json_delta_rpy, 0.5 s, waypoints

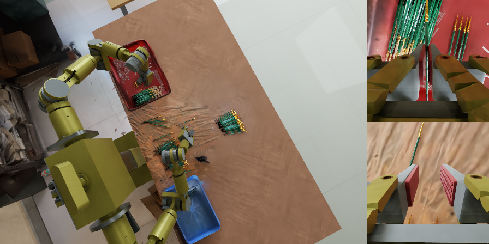R 478 -2 69, 29 27 -92, 22 -95 -22, 28. L 371 388 111, -20 -6 -98, -28 96 0, 4. Camera 426 -26 1287, 4 7 -100, 89 -46 0

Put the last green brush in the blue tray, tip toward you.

{"right": {"position": {"x": 20.3, "y": 39.2, "z": -9.7}, "rotation": {"roll": -8.4, "pitch": -7.1, "yaw": 12.2}, "grip": 0.37}, "left": {"position": {"x": -18.2, "y": 33.4, "z": -10.4}, "rotation": {"roll": 0.3, "pitch": 0.6, "yaw": -9.3}, "grip": 0.00}}
